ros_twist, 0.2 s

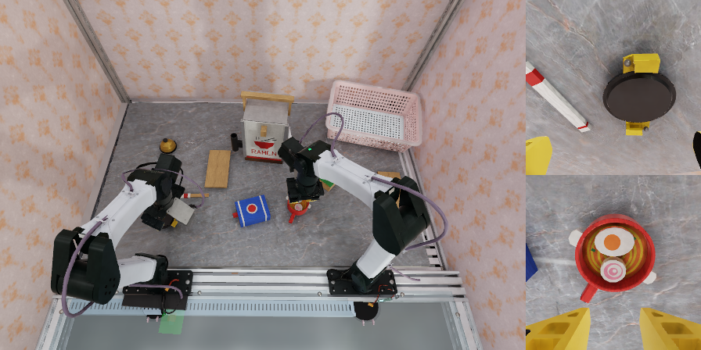R 234 -128 105, 0 0 -100, 11 -99 0, 32. L 209 300 83, 14 20 -97, -92 39 -6, 91. Camera -165 -1 939, 50 -1 -86, 0 -100 1

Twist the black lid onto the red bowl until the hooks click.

right_twist: {linear: {x: 0.000, y: 0.000, z: 0.000}, angular: {x: 0.00, y: 0.00, z: 0.00}}
right_gripper: {position: 0.031}
left_twist: {linear: {x: -0.009, y: 0.007, z: -0.031}, angular: {x: -0.03, y: 0.05, z: 0.02}}
left_gripper: {position: 0.092}
